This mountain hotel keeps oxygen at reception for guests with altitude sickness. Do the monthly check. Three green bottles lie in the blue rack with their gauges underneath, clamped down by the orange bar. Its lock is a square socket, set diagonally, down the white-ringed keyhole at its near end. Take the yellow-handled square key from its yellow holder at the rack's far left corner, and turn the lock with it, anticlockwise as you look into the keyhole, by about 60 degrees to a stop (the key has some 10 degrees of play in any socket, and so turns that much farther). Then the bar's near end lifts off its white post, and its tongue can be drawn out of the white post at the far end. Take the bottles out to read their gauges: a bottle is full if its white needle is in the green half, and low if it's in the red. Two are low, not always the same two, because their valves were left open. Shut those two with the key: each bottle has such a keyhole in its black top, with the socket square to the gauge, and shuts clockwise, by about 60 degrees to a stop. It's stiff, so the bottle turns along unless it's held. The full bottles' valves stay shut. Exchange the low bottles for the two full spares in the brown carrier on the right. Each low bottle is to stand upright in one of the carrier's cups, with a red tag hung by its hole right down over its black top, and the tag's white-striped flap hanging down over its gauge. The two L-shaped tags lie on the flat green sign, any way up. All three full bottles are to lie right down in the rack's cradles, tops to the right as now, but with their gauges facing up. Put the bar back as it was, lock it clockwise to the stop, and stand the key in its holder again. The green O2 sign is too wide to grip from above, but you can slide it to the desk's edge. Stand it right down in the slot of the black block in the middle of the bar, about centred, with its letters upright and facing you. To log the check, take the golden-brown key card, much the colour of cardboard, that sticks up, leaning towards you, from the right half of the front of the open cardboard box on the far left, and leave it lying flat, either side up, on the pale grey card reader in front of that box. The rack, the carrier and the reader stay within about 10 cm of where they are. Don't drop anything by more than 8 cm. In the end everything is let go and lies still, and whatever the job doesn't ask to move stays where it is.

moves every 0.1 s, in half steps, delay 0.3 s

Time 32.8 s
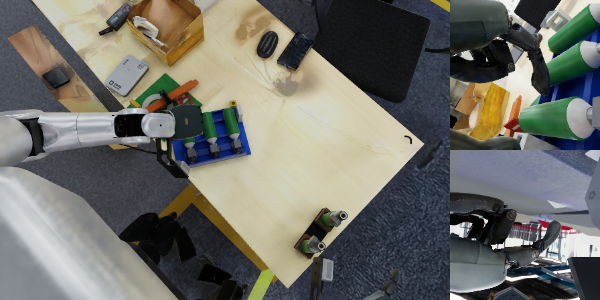C573 R577682229548582532564443551097e492665165 L471709327478592531404484477046e393654307

L497530506
L494516503501500501460
L497506500501500501460
L500502500500500500472
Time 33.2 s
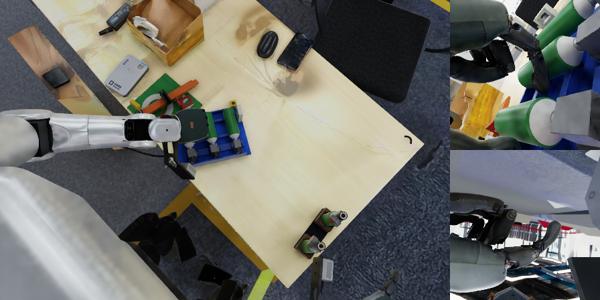C573 R577682229548582532564443551097e492665165 L473717328480592533404487477046e396654307

L500502500500500500472
L501502499500500500472
hold
hold
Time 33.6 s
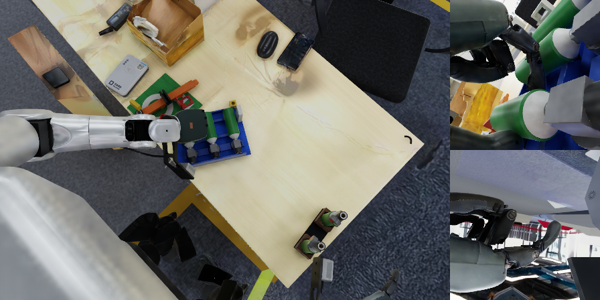C573 R577682229548582532564443551097e492665165 L473717329479592533404487477033e396655307

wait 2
L503502492500494500490
L506502483500486500490
L507502473499482501490
L509502466497482500490
L513504465496482499490
L513504465497482500490e517516475
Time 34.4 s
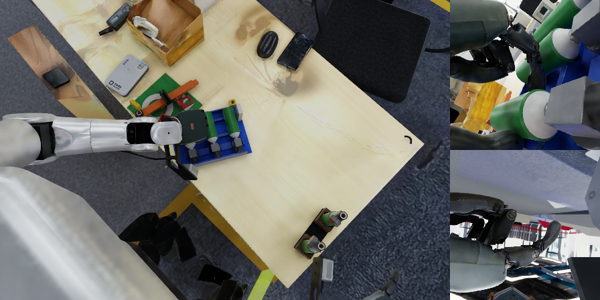C573 R577682229548582532564443551097e492665165 L473717327476591532406487468033e398656304

L513506468497484500490e517514475
L512506472497486500490
L506506480497492500490
L502506487
